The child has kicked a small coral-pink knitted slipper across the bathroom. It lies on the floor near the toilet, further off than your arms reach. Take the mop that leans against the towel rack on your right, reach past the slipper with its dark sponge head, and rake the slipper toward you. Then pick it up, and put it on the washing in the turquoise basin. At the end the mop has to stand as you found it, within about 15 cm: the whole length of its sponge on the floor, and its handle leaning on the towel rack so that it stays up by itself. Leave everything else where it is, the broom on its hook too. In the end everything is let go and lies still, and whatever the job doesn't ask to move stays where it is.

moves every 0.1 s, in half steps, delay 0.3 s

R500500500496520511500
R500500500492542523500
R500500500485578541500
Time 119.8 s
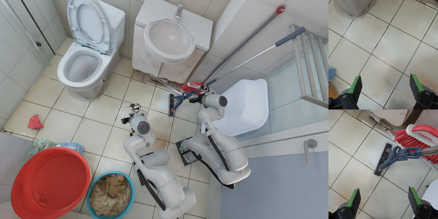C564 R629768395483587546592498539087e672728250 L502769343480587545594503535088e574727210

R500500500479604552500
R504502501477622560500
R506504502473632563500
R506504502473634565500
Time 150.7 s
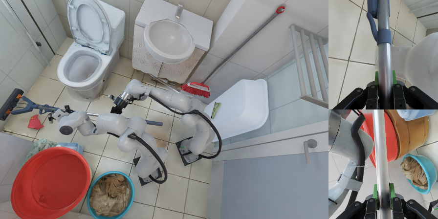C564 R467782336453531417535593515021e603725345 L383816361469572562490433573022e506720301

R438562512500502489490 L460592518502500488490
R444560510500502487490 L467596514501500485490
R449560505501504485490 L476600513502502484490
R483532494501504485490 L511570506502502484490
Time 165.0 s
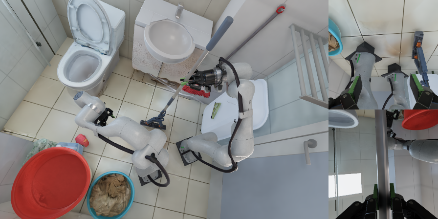C564 R565666364409540490510498401021e660706277 L468792333547586480530507595088e529703280

R550478550503538503490 L416598504481530512500
R551478548503538503490 L416600504481530512500
R551476548503536503490e494512476 L416600504481530512500
R550476550503536503490e492510480 L416600504481530510500
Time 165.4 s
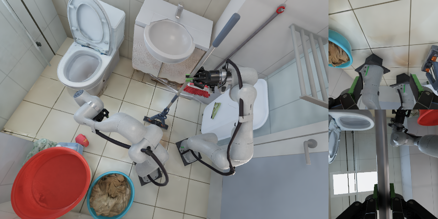C564 R573666372408539507491497400021e659709271 L457802333537589473538511592088e525706287

R550476550504536501490 L416600502481530510500
R552476550504536501490 L415602501481530510500
R554474551504538501490 L415602500481530512500
R553474553503538503490 L416604498481530512500
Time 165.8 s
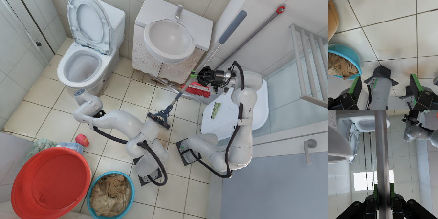C564 R581667380411538524473496404021e657711267 L446813335527591468546517587088e521709294

R553474555504538501490 L416604498481530510500
R549474554504538501490 L418604498481530510500
R552474557504540501490 L416604498481530510500
R555474560504540501490 L416606498481530510500
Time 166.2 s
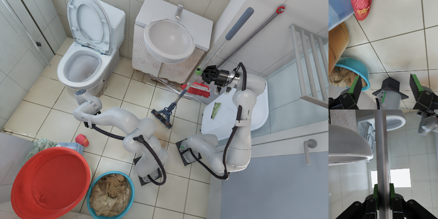C564 R591667388416538539456495411021e654712264 L435823336516592464553523582088e517714300

R548474555504538499490 L424598498480526508500
R551472559503538499490 L429596498480526508500
R554472562503540499490 L430594499480526508500
R550470556502536501490 L439588497483524507500
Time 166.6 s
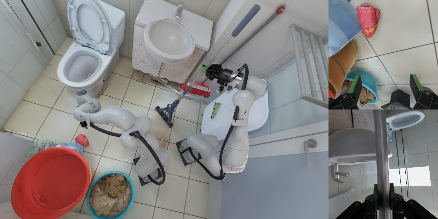C564 R600668397425537554439493421021e649713263 L424833336506592461559528576088e512719305

R553470561502538501490 L442586496483524507500
R558470565502540501490 L444586495483524507500
R549468560502536501490 L451578495482522504500
R551468565503536499490 L455576495482522504500
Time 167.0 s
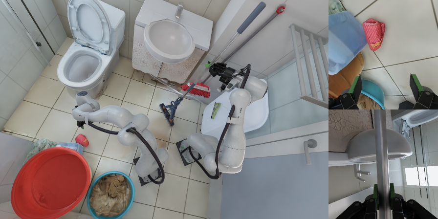C564 R610668405436538567425492434021e644713263 L416841337497591459562533571088e508724309

R555468573503536499490 L455576495482520504500
R541466563503530499490 L464568494484518503500
R544466569503530499490 L469566493482518502500
R547464572503532499490 L471564492482518502500
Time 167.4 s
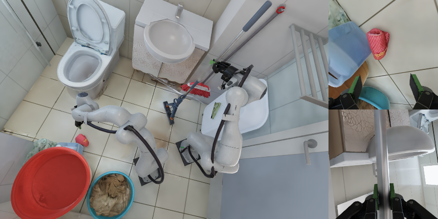C564 R619669412450538577414491449021e639713264 L410846338491591458564537567088e506728312

R552464574502534501490 L469564491482518502500
R554462574502534501490e456478563 L469566493484518503500
R554464568502530501490e456480563 L476560491485516501500
R549464560504526501490 L483554490484514498500
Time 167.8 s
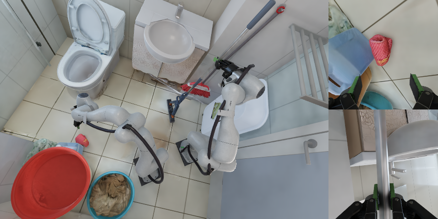C564 R627670420463539584407490464021e633712267 L406850338487590458566539564088e504731313

R534458548504518499490 L489548490484512498500
R523458536506510502490 L493544491484512497500
R518460528508504503490e489486536 L494544492484512497500
R515464524507502505490e490488533 L495544490484512497500
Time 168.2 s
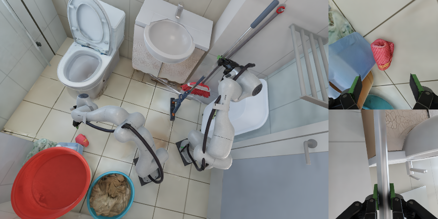C564 R637673427477541588403489480021e627711272 L403852338485590458566541563088e503733314

R509464522507500505490 L497544490486510497500
R503468520506496502490 L501538492488506498500
R498468516506494500490 L504528495492504497500
R499470515506494500490e494492523 L505512498
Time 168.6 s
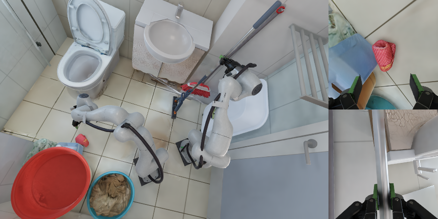C564 R642674429481541589402487485021e624711274 L402854338484588456568542560088e502735315

R500468513506492500490e492492523 L505498498
R500468511507494498490 L504490495
R499468510507494498490 L504488495
R493464508507494498490 L506490496
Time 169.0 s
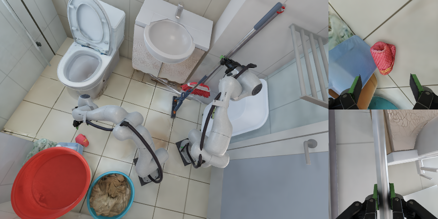C564 R643675430481541589402486486021e623711275 L402859338483587453570544556088e501739318

R489462507507492498490 L508492496
R485460505507492498490 L509494499
R485458505507492498490 L509494499
R485458505507494498490 L509496499
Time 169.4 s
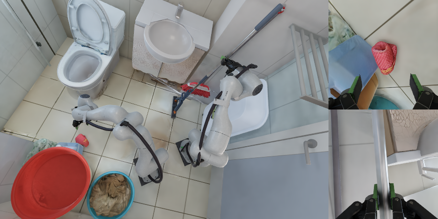C564 R646676431481541589402485486021e622711276 L401859337483586453570544556088e501739318

R485458505507494498490 L509498499
R487460506507494498490 L507500498
R489466507505496498490 L508502496
R495476509 L507504498
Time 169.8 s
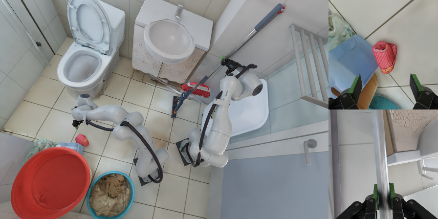C564 R645676431481540590402485485021e622711276 L401858337483586453570544556088e501739318

R499488510 L504504499
R502498511
R503504510
R502504505
